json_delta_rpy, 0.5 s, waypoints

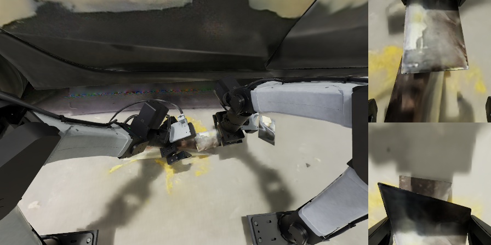R 297 -182 110, 3 6 -100, -99 -15 -4, 67. L 278 -45 113, 12 -72 -68, -99 -17 1, 98. Camera 57 2 670, 47 -8 -88, -8 -100 5

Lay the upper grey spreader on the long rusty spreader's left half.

{"right": {"position": {"x": -3.0, "y": 18.6, "z": -9.2}, "rotation": {"roll": -1.0, "pitch": 1.2, "yaw": 0.5}, "grip": 0.63}, "left": {"position": {"x": -0.4, "y": 0.1, "z": 0.0}, "rotation": {"roll": 0.1, "pitch": 0.0, "yaw": 0.0}}}
